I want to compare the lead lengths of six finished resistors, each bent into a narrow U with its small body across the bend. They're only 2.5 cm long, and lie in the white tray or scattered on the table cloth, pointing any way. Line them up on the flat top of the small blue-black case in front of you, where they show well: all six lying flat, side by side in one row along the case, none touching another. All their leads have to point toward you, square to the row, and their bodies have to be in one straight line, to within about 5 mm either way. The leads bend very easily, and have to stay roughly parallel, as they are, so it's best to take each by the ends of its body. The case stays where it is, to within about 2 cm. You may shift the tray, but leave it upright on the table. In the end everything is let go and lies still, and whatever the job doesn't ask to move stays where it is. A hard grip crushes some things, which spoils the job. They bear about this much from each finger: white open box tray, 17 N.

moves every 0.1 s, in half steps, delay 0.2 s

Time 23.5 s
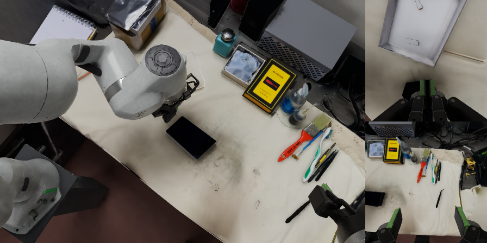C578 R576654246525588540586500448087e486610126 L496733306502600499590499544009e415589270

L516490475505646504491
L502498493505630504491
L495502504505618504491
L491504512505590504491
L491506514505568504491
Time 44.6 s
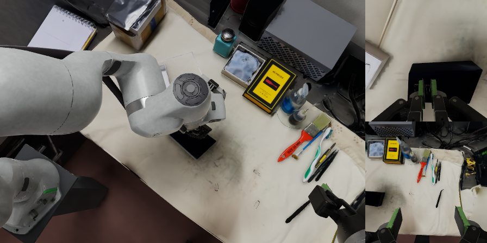C578 R576654246525588540586500448087e486610126 L505734297500600500578501438013e420591272

L393474594497550500500
L376504605494558499500
L374522602494562499500
L405532567495554496500
L438536537496544495500
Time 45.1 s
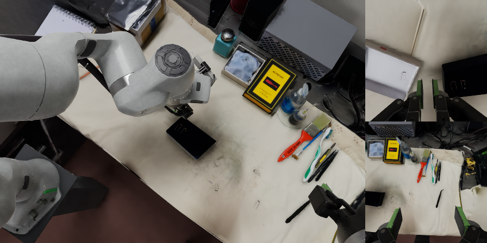C578 R576654246525588540586500448087e486610126 L490732316498600501557502418018e415589272

L470532508498528494500
L490528493498518494500
L496518491498510497500
L495510494498508497500
L495504494498506497500
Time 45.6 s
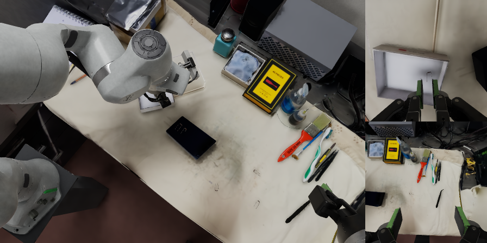C578 R576654246525588540586500448087e486610126 L483737321499600500543501409018e414590275

L496500495499506496500
L498500497499506496500
L496500495499506496500
L495500494
L494500495
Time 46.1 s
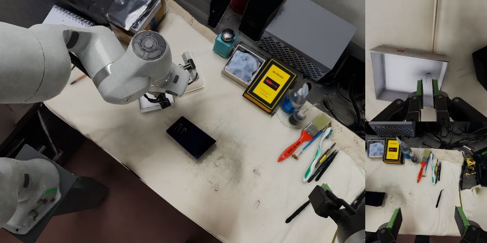C578 R576654246525588540586500448087e486610126 L483738321499600501540501409018e414590276

L496498495
L498496497
L500494497
L500494497
L500494497
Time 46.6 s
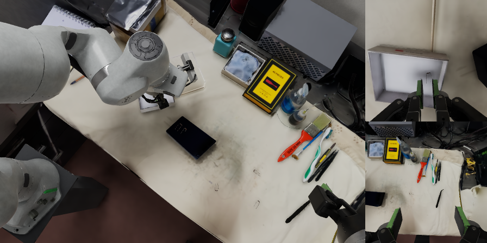C578 R576654246525588540586500448087e486610126 L482738321500600500540500408018e414590276

L499494498
L499494498
L497494500
L497496500
hold
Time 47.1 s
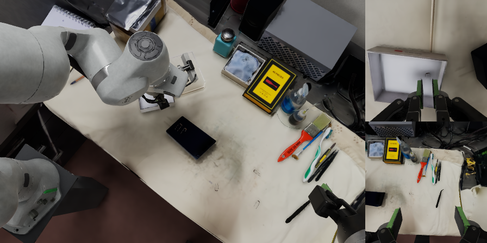C578 R576654246525588540586500448087e486610126 L482738321500600500540500408018e414590276

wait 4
L502504503
L506506508
L506520508
L506534508
L505546506
L506558505
L508558507
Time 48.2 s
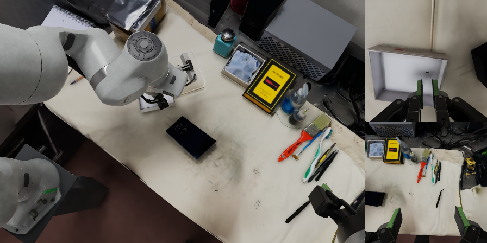C578 R576654246525588540586500448087e486610126 L482738320501600500540500408018e414590276

L506552508
L506540511
L507530512
L507522515
L508518517
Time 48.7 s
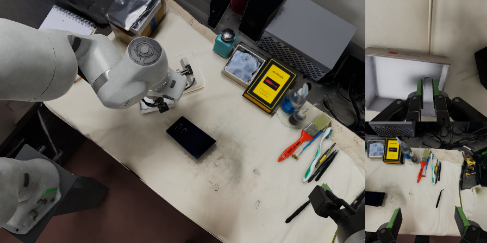C578 R576654246525588540586500448087e486610126 L482744319501600498540498408018e417592279

L508520517
L508520517
L508522514
L509520508
L508514504
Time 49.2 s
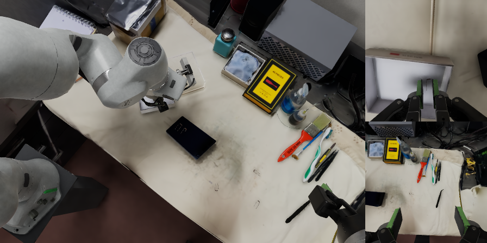C578 R576654246525588540586500448087e486610126 L482745321501600500539499408018e418593280

L507508500
L506504501
L504504499
L504504499
L503504498
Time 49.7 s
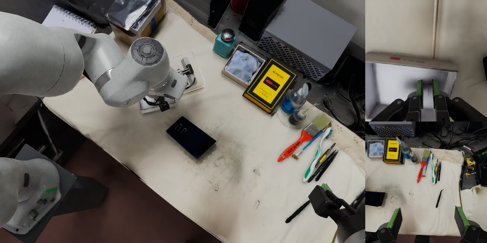C578 R576654246525588540586500448087e486610126 L482747321500600499539499408018e420594282

L503504498
L503504498
L503504498
L502504499
hold
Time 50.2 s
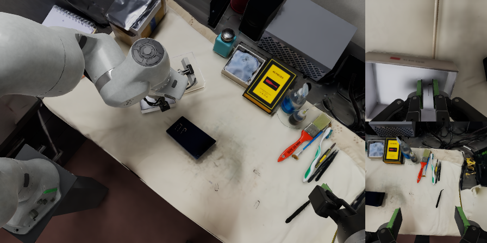C578 R576654246525588540586500448087e486610126 L483747321500600500540500408018e420594282

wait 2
L499492498
L499480498
L499480498
L499482498
L502484496
L504484492
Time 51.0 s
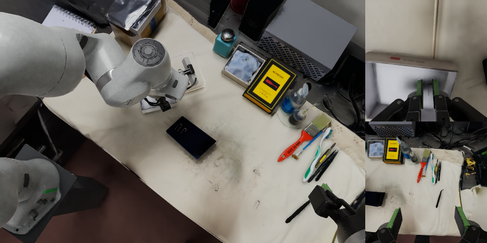C578 R576654246525588540586500448087e486610126 L483747321501600500540500408018e420594282

L504486492
L502490493
L499492496
L499494498
L499492498
L499492498
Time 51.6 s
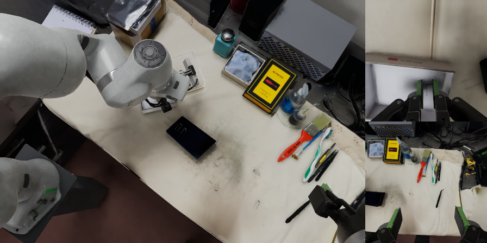C578 R576654246525588540586500448087e486610126 L484747321501600500540500408018e420594281

L500490500
L500490500
L500490500
L499490498
L496492498
L495492496
L495492496
